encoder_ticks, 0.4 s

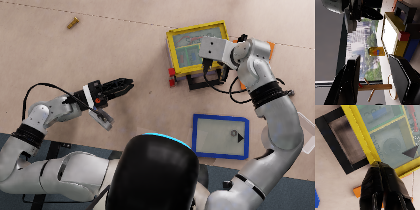R joints -92 -43 76 25 23 30 65, 361 -67 97, 12 30 -95, 99 6 14, 0. L joints 21 61 12 -20 38 -45 11, 219 131 148, 62 -78 -6, -5 4 -100, 34. Camera 56 7 920, 17 6 -98, 30 -95 0
998,1554,2907,2333,2315,2394,2792,0,2287,2746,2188,1822,2485,1537,2175,34

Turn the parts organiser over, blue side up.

983,1542,2940,2298,2284,2296,2869,0,2303,2823,2285,1981,2479,1313,2299,34
